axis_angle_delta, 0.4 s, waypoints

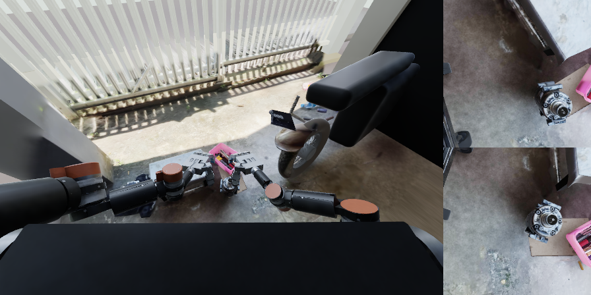R 520 -97 540, -33 5 -94, -90 27 33, 141, tips -101 -33 150, -164 -200 127, -135 -219 125, -105 -236 123. L 519 72 542, -32 -2 -95, 91 26 -32, 144, tips -105 36 147, -157 205 127, -127 222 126, -94 233 128. Base. Camera 129 -2 1322, 61 -1 -79, -1 -100 0

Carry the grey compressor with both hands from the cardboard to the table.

right position: 0.0 0.0 0.0; rotation: -0.46 -0.17 -0.87 0.1; gripper: 14.2; thumb: 0.0 0.0 0.0; middle: 0.0 0.0 0.0; ring: -0.1 -0.1 -0.1
left position: 0.0 0.0 0.0; rotation: -0.16 0.96 0.21 0.1; gripper: 14.4; thumb: 0.0 -0.1 0.0; index: 0.0 0.0 0.0; middle: 0.0 0.0 0.0; ring: 0.0 0.0 0.0
base: 2.0 -0.1 -0.6
